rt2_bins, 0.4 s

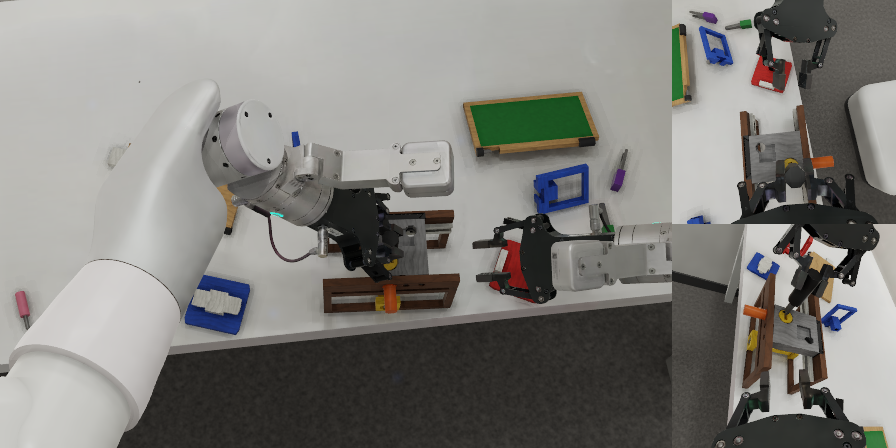R 521 -114 127, 24 83 -50, 90 0 43, 27. L 542 -7 162, -6 -58 -82, -99 12 -1, 17. Camera 193 89 1060, 38 -5 -92, -12 -99 0

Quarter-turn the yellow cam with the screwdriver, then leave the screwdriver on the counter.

0 128 128 128 128 128 128 155 118 128 145 128 128 128 255
